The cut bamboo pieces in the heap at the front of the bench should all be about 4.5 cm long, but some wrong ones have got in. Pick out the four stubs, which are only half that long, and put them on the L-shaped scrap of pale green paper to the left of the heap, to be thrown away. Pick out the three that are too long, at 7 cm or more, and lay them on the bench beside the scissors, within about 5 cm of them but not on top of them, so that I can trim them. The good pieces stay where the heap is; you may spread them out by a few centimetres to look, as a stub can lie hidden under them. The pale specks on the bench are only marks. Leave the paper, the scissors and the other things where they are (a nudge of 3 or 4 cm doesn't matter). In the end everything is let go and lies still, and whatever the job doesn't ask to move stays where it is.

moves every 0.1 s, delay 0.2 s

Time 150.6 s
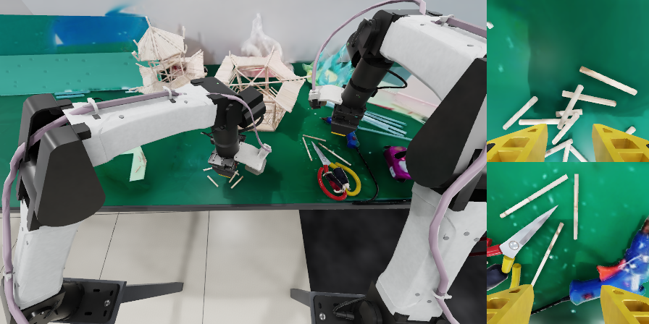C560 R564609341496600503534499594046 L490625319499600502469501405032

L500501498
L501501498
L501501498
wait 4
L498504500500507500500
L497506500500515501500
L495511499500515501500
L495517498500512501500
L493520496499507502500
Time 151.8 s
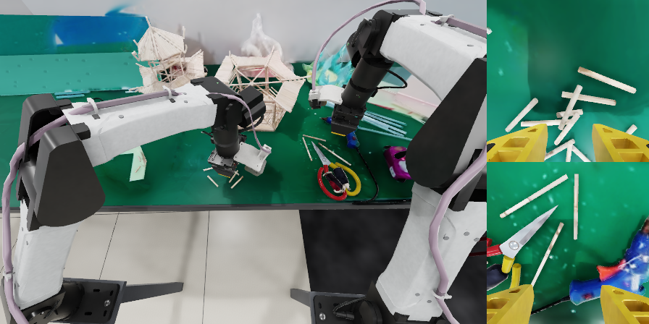C560 R564609341496600503534499594046 L490625319500600502463502407032

L492519495498504503500
L494516497499502502500
L494516497499502502500
L493516495498501503500
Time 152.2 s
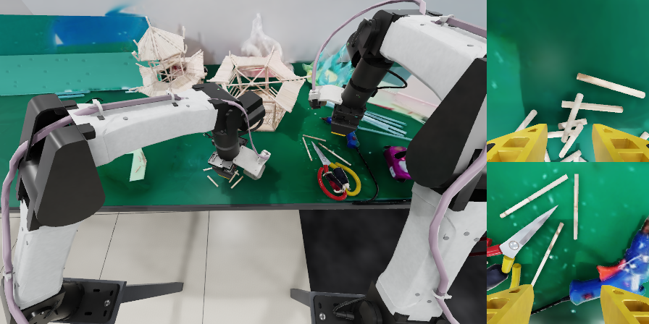C560 R564609341496600503534499594046 L491628320501600503457503410032

L492515495498501503500
L493514496498501503500
L492514495498501503500
L493513496498501503500
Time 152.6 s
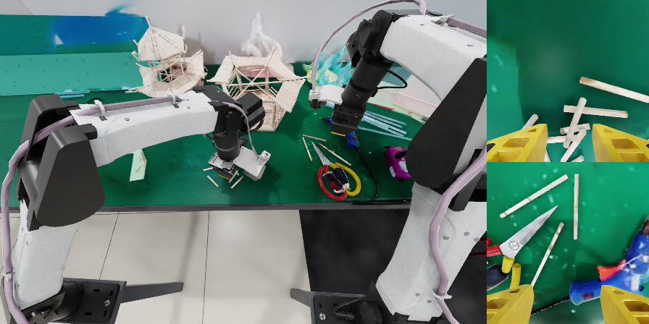C560 R564609341496600503534499594046 L491629320501600503457504410032

L493513495498501503500
L493512496498501503500
L493512496498501503500
L494511496498501503500
L495509498
